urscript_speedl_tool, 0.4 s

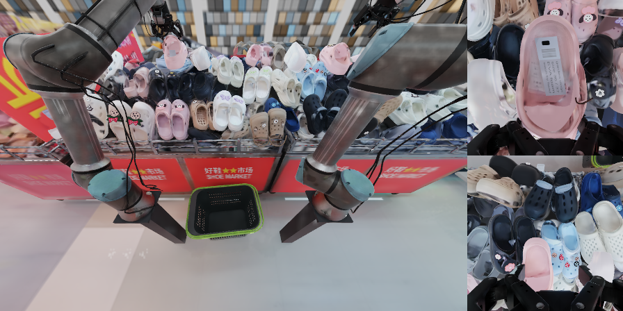R 615 71 864, -5 91 42, -100 -5 -2, 88. L -343 114 974, -2 89 46, -100 2 -8, 81. Camera 1399, 0 73 68, 100 0 0

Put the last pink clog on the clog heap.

speedl(in_tool([0.000, 0.000, 0.000, 0.00, 0.00, 0.00]), a=5) # right
rq_move(0) # right
speedl(in_tool([-0.036, 0.019, 0.084, 0.01, 0.07, 0.07]), a=5) # left
rq_move(136) # left
